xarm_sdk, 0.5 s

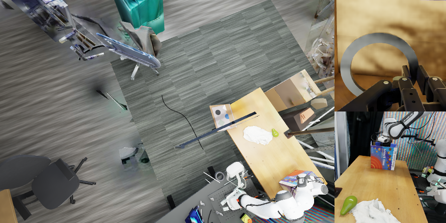R 523 -62 102, 0 -3 -100, -97 -24 1, 16. Camera -487 756 2015, 8 18 -98, 91 -41 0
arm.set_servo_cartesian([523.4, -62.5, 102.2, 179.3, -1.8, -76.3])
arm.set_gripper_position(158)

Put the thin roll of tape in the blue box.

arm.set_servo_cartesian([528.3, -69.3, 75.1, 179.6, -2.2, -76.3])
arm.set_gripper_position(0)
